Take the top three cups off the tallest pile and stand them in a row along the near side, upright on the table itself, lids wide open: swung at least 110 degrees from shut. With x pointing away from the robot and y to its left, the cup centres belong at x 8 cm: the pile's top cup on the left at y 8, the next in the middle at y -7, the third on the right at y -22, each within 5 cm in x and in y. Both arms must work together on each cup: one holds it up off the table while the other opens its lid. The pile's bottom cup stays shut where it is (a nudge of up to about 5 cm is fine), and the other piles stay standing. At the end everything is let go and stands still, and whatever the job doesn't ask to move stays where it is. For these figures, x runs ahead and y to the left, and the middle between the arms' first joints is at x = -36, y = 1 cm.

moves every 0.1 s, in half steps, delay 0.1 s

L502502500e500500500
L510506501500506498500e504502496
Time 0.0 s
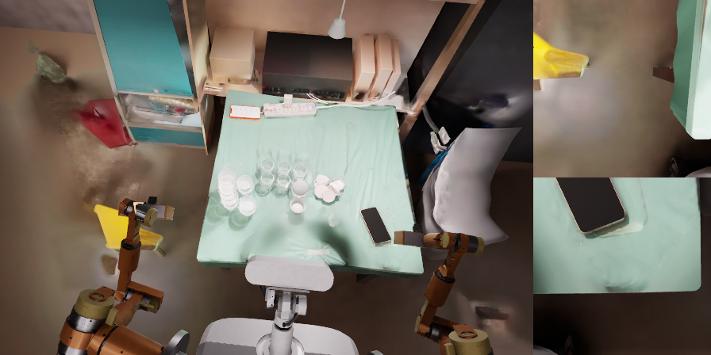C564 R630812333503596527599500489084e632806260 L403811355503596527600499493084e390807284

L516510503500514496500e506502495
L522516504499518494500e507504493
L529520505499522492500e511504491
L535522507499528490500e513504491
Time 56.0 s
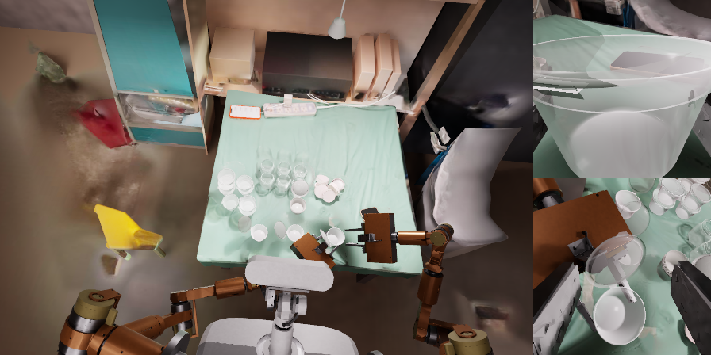C564 R571797331424563519497468595045e631808256 L569837341575522562563505423058e434804277

R510500499500500500532 L503524506502496496500e515492511
R508500497500500500510e524496494 L503524508504496496500
R508500497e526496494 L503524506502496496500
R510500499 L502524504502496496500
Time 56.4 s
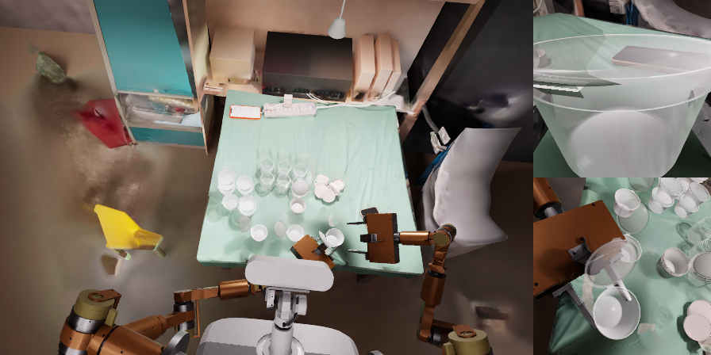C564 R573796331424562519497467594083e634807256 L569842342574519565565503424058e437803277

R508500499 L502524504502496496500
R504500498 L502514504e514490517
R504500498 L502514502e512490519
R506500499 L504516504500498498500
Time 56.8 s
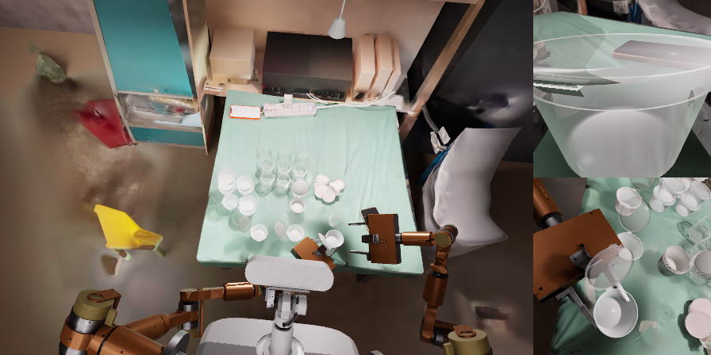C564 R574797330424563519497468595083e636807255 L570846342573517566567502426057e441801278

R506500499e522496496 L502518504500498496500
R506500497e524496494 L500516502
R506502497 L502512502502498498500
R504500500 L500512502
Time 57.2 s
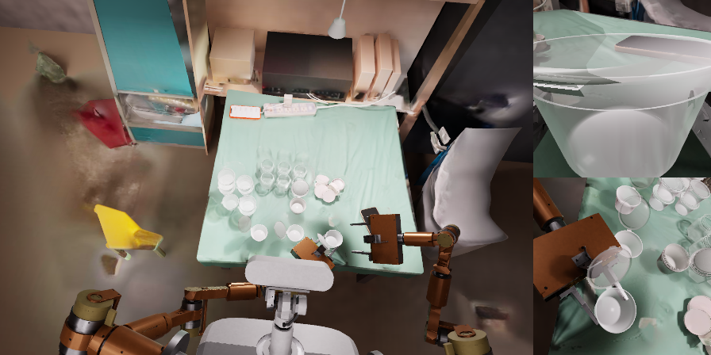C564 R576797330424563519497467594083e639806254 L570850343572515567568500427057e444799279

R504500500 L502510500e513490511
R506500499 L500512500e511490513
R504500500 L500510502
R504500498 L500510500
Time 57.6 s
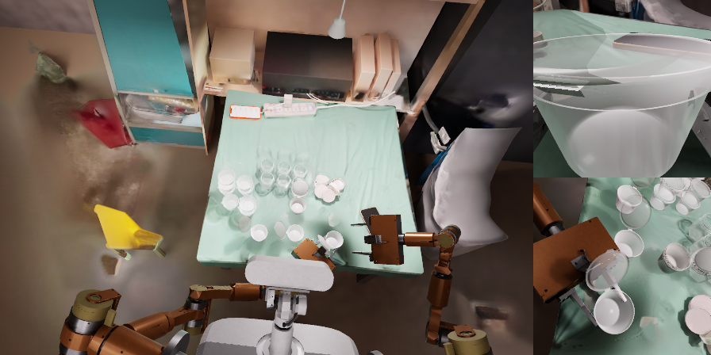C564 R576797330424563519497468595083e639806254 L570853343572515568568500427057e447797279

Re520496496 L500508502
R502500500e522494496 L502504500
R504500500 L500506500
R504500500 L500506500
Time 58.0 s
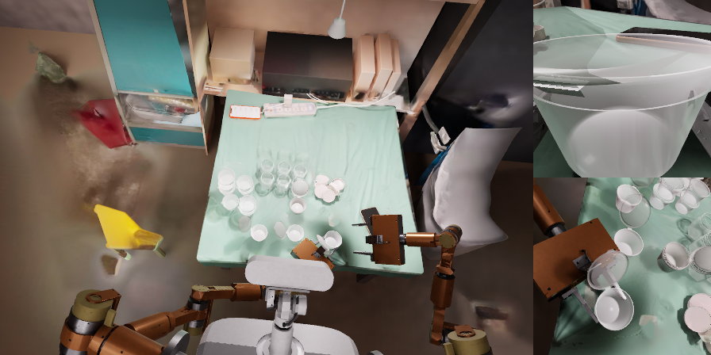C564 R577796330424563519497467594083e642805253 L570854343572515568568500427057e449796279

R504500500 L500506502
R504500498 L500506502e511492507
R504500498 L500504500e511492509
R504500500 L498504502
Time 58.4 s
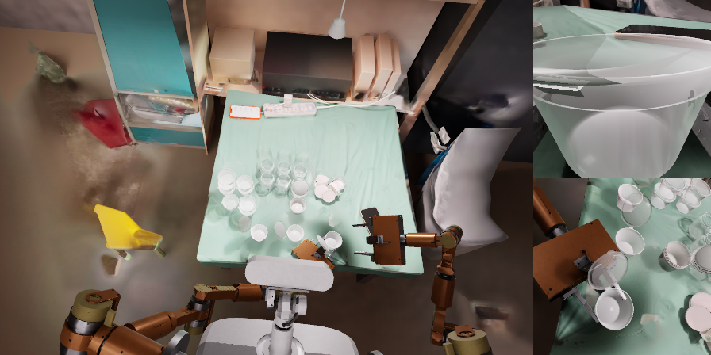C564 R578797329424563519497468595083e643805253 L571855343572515567568500427057e451796279

Re516496497 L498504500
R502500500e518494496 L500502500
R504500500 L500504500
R504500498 L500506500
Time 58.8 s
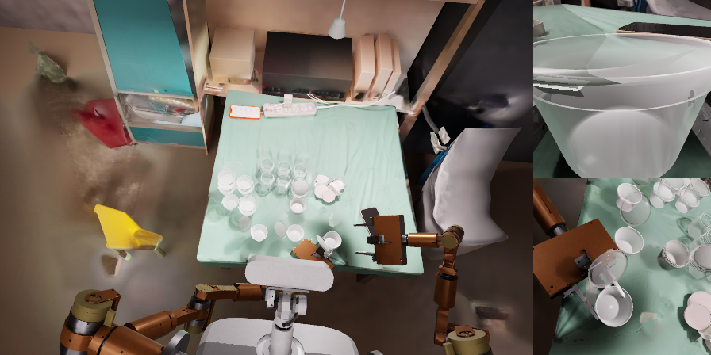C564 R579796329424563519497467594083e645805253 L570856343572515568568501427057e452795279

R506500497 L500504500
R506500499 L500504500
R504500500 L500506500e514490503
R504500500 L500504500e514490503
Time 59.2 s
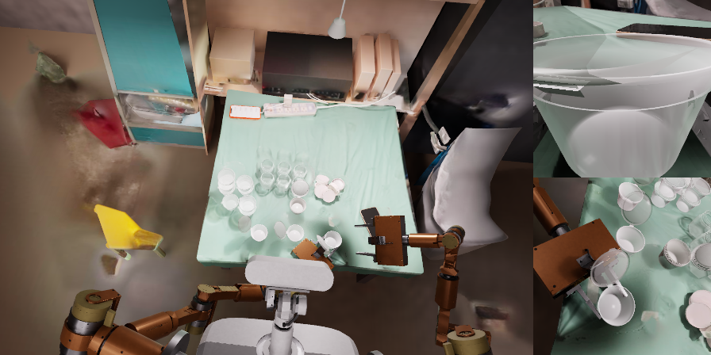C564 R579797329424563519497468595083e646804252 L570857344572514568568501427057e453794279

Re514496497
Re512496497
hold
hold
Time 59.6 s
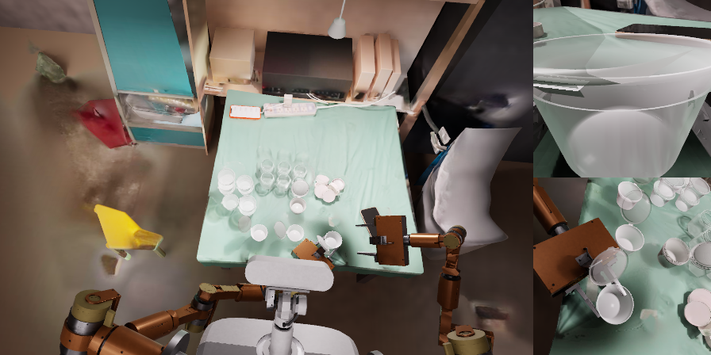C564 R580796329424563519497467594083e648804252 L571857344572514568568501427057e454794280

hold
L500502500500500500527
L500502500500498500527
L500500500500498500512
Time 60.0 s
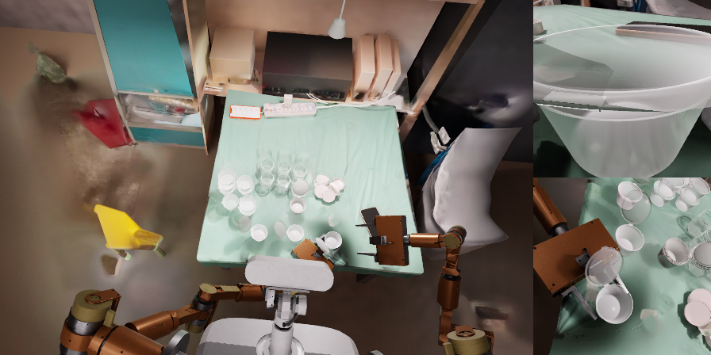C564 R580796329424563519497467594083e648804252 L570858344572515568569501427078e454793279

hold
hold
hold
L491498493
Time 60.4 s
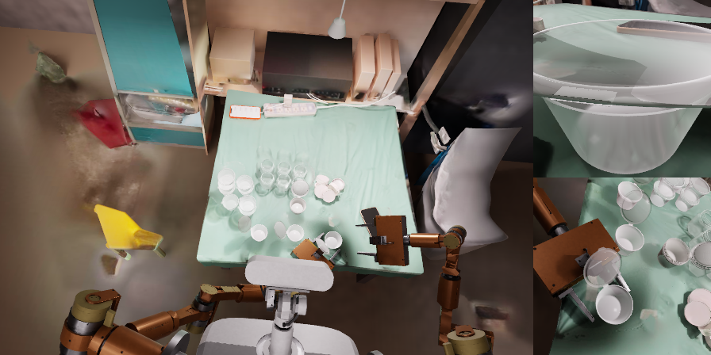C564 R580796329424563519497467594083e648804252 L570858344572515568569501428084e454794279

L482498483
L478500480
L483502489
L483502487
